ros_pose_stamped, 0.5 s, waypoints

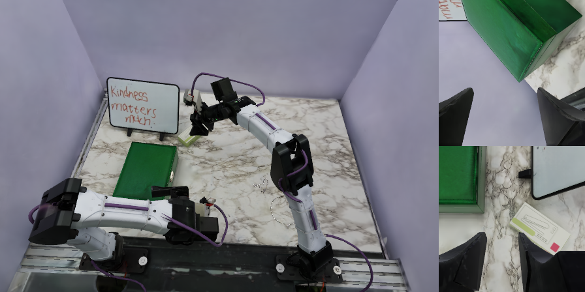R 438 96 153, 7 85 -53, 100 -6 3, 39. L 146 173 162, 73 29 -62, -63 -8 -77, 73. Camera -159 -5 900, 57 0 -82, 4 -100 3
right_pose: {position: {x: 0.4380, y: 0.0957, z: 0.1532}, orientation: {x: -0.629, y: -0.606, z: -0.364, w: 0.323}}
right_gripper: {position: 0.0386}
left_pose: {position: {x: 0.1456, y: 0.1728, z: 0.1621}, orientation: {x: -0.702, y: 0.565, z: -0.212, w: 0.379}}
left_gripper: {position: 0.0731}

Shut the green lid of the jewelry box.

finished: true
